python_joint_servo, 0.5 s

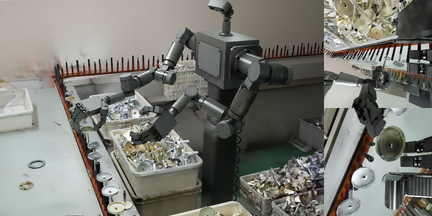R joints -52 111 -124 45 105 19 65, 688 -96 239, 13 -2 -99, -98 15 -13, 51, tips -58 -63 139, -75 -127 142, -47 -137 137, -6 -90 64. L joints -102 -110 -35 83 -121 90 -146, 470 82 298, 48 -88 -6, 48 32 -82, 89, tips -59 64 141, -77 162 130, -57 190 129, -11 105 32. Camera 940 1680 986, -32 -88 -34, -94 34 0
right.servo_j([-0.905, 1.944, -2.160, 0.780, 1.828, 0.334, 1.137])
right.gripper.move(0.051)
right.move_thumb(-0.058, -0.063, 0.139)
right.move_index(-0.075, -0.127, 0.142)
right.move_middle(-0.047, -0.137, 0.137)
right.move_ring(-0.006, -0.090, 0.064)
left.servo_j([-1.786, -1.914, -0.615, 1.447, -2.113, 1.566, -2.553])
left.gripper.move(0.089)
left.move_thumb(-0.059, 0.064, 0.141)
left.move_index(-0.077, 0.162, 0.130)
left.move_middle(-0.057, 0.190, 0.129)
left.move_ring(-0.011, 0.105, 0.032)

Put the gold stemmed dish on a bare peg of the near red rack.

right.servo_j([-0.905, 1.958, -2.138, 0.754, 1.776, 0.324, 1.175])
right.gripper.move(0.046)
right.move_thumb(-0.058, -0.062, 0.139)
left.gripper.move(0.093)
left.move_thumb(-0.059, 0.064, 0.140)
left.move_index(-0.077, 0.161, 0.130)
